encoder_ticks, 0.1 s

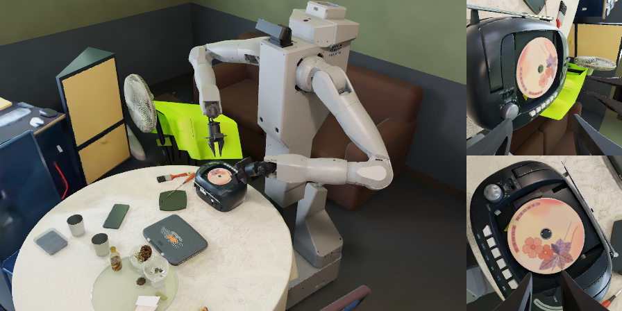R joints -54 -69 89 131 -52 -44 5, 360 -106 224, 17 49 -86, 95 -32 1, 25. L joints -2 55 -32 -125 131 32 -31, 362 73 228, 17 -80 -57, 12 -56 82, 53. Camera 1220 1334 1364, -46 -69 -56, -83 55 0
1437,1268,3060,3539,1451,1550,2103,25,2027,2677,1685,625,3534,2417,1697,53

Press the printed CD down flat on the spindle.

1437,1268,3060,3539,1451,1550,2103,24,2023,2674,1680,623,3533,2417,1698,54
